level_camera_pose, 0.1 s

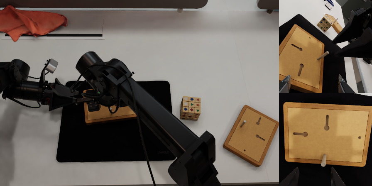R -74 754 398, -10 96 25, 98 5 21, 42. L -178 766 428, 97 23 1, 16 -64 -75, 62. Camera 857, 2 87 50, 100 -3 0
R482688350490596525598505521042 L455692357597523501516436425062

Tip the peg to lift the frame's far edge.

R483690349496597525599500516042 L453691355598518498511431428062
